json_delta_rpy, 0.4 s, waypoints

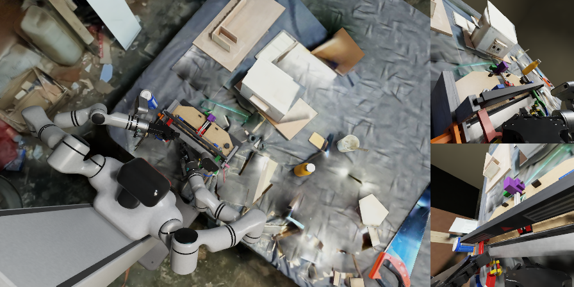R 263 40 51, 42 69 -59, 1 -66 -75, 0. L 271 79 123, 43 -77 -48, -45 -64 62, 0. Camera 179 -200 1321, 14 11 -98, 63 -78 0

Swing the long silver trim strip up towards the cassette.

{"right": {"position": {"x": -3.4, "y": 1.8, "z": -2.1}, "rotation": {"roll": 0.3, "pitch": 0.8, "yaw": -0.2}}, "left": {"position": {"x": 0.3, "y": 0.0, "z": 0.2}, "rotation": {"roll": 0.0, "pitch": 0.2, "yaw": -0.1}}}
